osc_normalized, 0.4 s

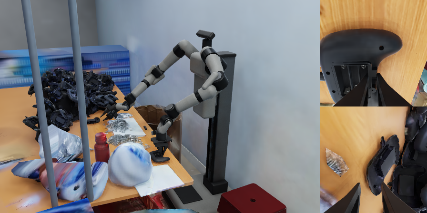R 620 -274 36, 73 -31 -61, 56 -23 80, 27. L 412 323 24, 0 1 -100, -100 0 0, 10. Camera 933 1689 832, -33 -88 -34, -94 35 0

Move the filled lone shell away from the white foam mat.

[0.000, 0.000, 0.000, 0.000, 0.000, 0.000, 0.37, 0.001, 0.000, -0.015, 0.000, 0.000, 0.000, 0.87]
